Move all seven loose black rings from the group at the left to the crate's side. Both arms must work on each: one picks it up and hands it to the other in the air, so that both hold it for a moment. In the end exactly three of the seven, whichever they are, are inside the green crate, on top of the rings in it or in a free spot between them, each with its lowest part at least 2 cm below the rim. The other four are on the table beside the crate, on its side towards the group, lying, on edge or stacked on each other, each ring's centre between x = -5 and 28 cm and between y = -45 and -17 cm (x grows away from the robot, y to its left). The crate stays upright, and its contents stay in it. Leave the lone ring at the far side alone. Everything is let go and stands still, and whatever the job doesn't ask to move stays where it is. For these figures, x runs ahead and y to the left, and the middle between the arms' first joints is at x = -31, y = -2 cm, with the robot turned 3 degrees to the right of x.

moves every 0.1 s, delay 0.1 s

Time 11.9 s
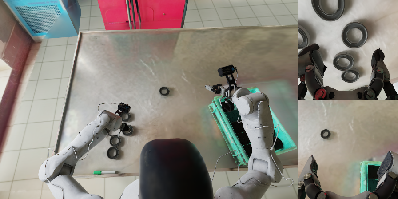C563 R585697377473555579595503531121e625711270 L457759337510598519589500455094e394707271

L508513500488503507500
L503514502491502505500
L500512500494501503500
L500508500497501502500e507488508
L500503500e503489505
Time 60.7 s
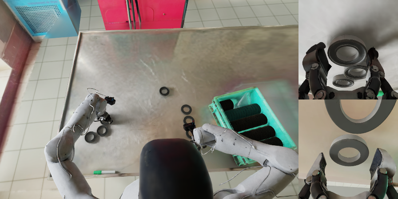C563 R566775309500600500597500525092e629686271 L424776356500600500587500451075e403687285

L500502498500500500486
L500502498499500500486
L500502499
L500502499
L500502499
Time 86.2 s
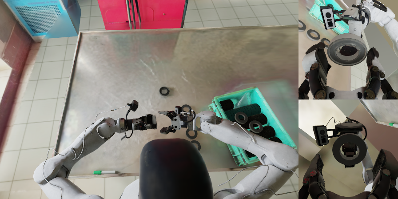C563 R506720330403523512507570429102e627684274 L506719329600501509507429430076e390706265

R494499500 L503497501
R497499500 L502497500
L500497500
R499498501 L500497501
R499498501 L500497501
R499498501 L500497501
L500498500
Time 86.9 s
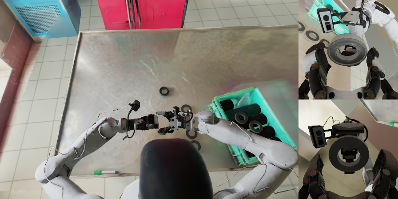C563 R504720330403523512508570429102e625684276 L508718329600501509507429430076e391707266

hold
hold
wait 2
R500500500500500500460
R500500500500500500460
R500500500500500500470
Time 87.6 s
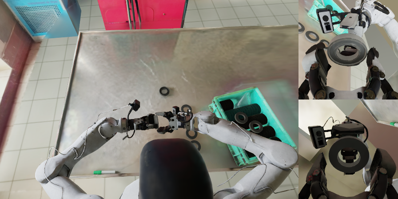C563 R504719330403522512507570429083e625684276 L508718329600501509507429429076e391707266

R500500500500500500485
R500500500500500500485
R500500500500500500485
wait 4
L499500500500500500518
L499500500500500500518
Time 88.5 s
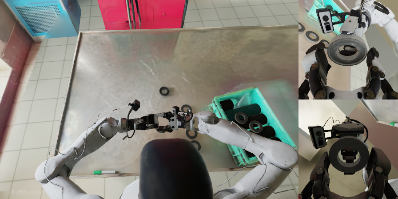C563 R504719330403522512507570429076e625684275 L508718329600501509507429429077e391707266

R510500500501499499490 L497500500500500500515
R520501501502499497490 L496500500
R536501501503499492490 L493500499
R547501498505497489490 L491500499
R558500496507496486490 L489501499
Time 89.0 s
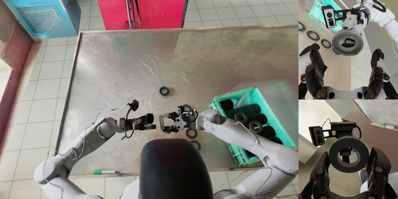C563 R516721328406532509518571432076e630683268 L505718329600501509507430429093e390706265

R564502495508496483490 L488501498
R566501496508497482490 L487501498
R566500495508497483490 L487501498
R566500495508496483490 L488501498
R566500495508496483490 L488501499
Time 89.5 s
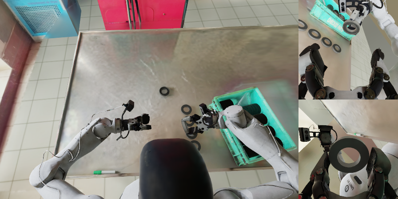C563 R549724324421560507547568444076e637685252 L499718328600501509507430429093e387704262

R565500495508496482490 L487501499
R565500495508496482490 L487501499
R565500494508496483490 L487502499
R565501494508496483490 L487502499
R565501494508496483490 L486502499e497503492
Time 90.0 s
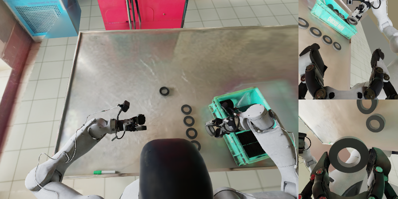C563 R579727320442581509571556457076e639689241 L494718328600501509507430429093e385703259

R564502494511497484490 L486501499e497504491
R544503493504497488490 L492501500
R557506490503496483490e500471479 L492501500
R574507488505494477490e499462474 L489501499
R592508486507493472490e497455468 L486501500
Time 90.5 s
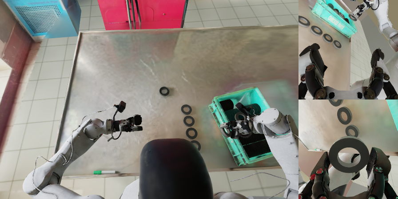C563 R598727319455588516580548465076e640688233 L489718327600501509507430429093e384703256

R603507485508492468490e494450465 L487502499
R603505486508492467490e491450466 L487502499
R587505487506494472490 L486501499
R561514489504496481490 L488501500
R546521491504497486490 L490501500e499504494
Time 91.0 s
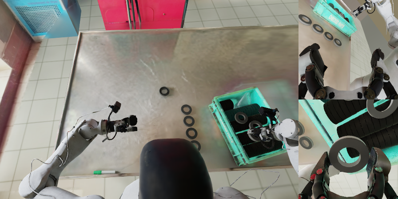C563 R639730314493596526597512481076e637673220 L482718327600501509507430429093e382701253

R526525493503498491490e494487490 L492501499e500506494
R510526495501499495490e496491495 L493501500
R501521495 L496502500
R500514497499500498490 L497501500
R501506499 L498501500
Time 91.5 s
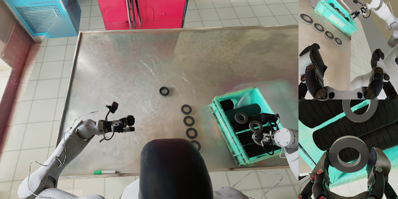C563 R648740312504595530599501484076e635669216 L479718326600501509507430429093e382702252

R500503498
hold
hold
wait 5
R501510500
R502518501
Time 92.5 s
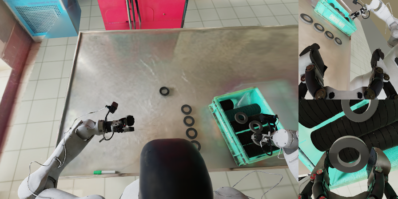C563 R649742312506595530599500483076e635669216 L479718326600501509507430429093e381702251

R501520499
R500512500
R500510500
R499511501
R499511499
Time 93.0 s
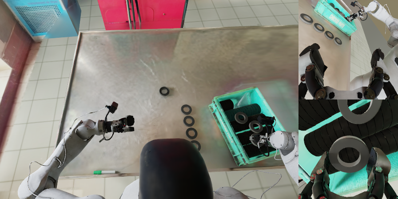C563 R649749312505595530599500483076e636670217 L479718326600501509507430429093e381702251

R499509499
R499509500
R499509500
R499509500
R499506500
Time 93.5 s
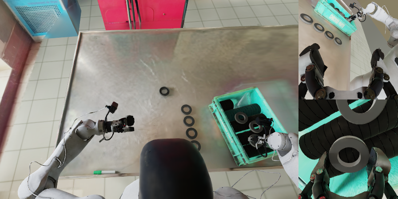C563 R649753312505595530599500483076e636670218 L479718326600501509507430429093e381702251

R499503500501500501519
R500502500501500500519
R500501500500500500515
hold
hold
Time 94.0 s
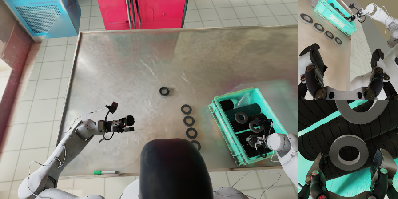C563 R649754312505595531599500483093e636670218 L479718326600501509507430429093e381702251

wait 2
R500492500
R500485500
R500471501
R500462501
R501458502
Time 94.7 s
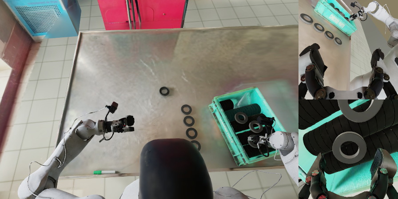C563 R648745312505595530599500483093e635669217 L479718326600501509507430429093e381702251

R501459502
R501467502
R501474502
R500484500
R501489500
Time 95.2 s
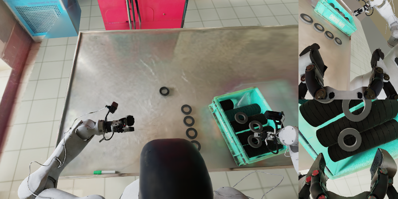C563 R649731312505595530599500483093e635667215 L479718326600501509507430429093e381702251

R500495500
R500497500e498493500
Re498493500
hold
hold
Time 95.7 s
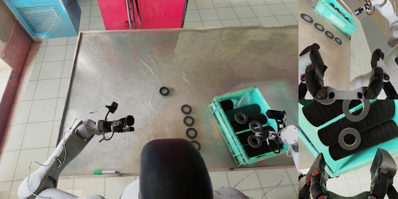C563 R649729312505595530599500483093e634666215 L479718326600501509507430429093e381702251

hold
hold
hold
hold
hold
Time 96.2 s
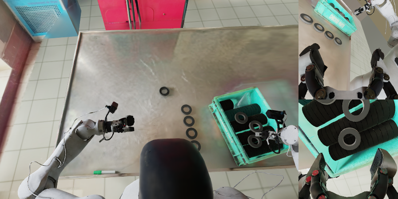C563 R649729312505595531599500483093e634666215 L479718326600501509507430429093e381702251

hold
hold
hold
hold
hold
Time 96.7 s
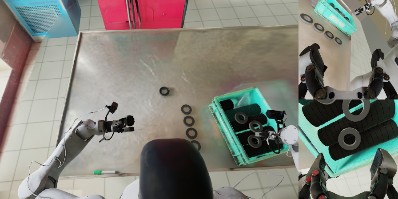C563 R649729312505595530599500483093e634666215 L479718326600501509507430429093e381702251

hold
hold
hold
hold
hold
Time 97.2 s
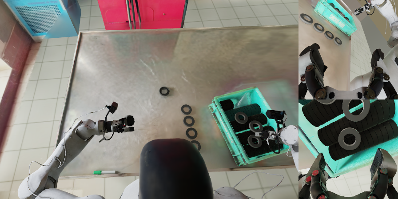C563 R649729312505595530599500483093e634666215 L479718326600501509507430429093e381702251

done
